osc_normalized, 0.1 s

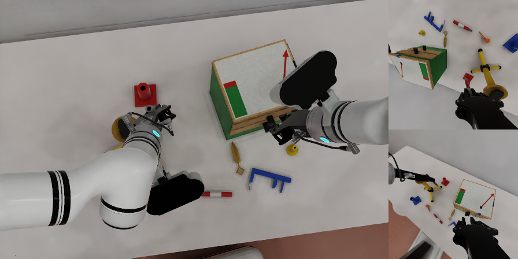R 333 -189 224, 31 18 -93, 46 -89 -2, 20. L 420 34 189, 55 -16 -82, -14 95 -27, 12. Camera 171 13 935, 25 -6 -97, -23 -97 0

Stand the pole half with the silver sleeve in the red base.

[0.010, -0.066, 0.007, 0.017, -0.043, -0.086, 0.32, 0.043, 0.017, -0.029, 0.095, 0.007, -0.001, 1.00]
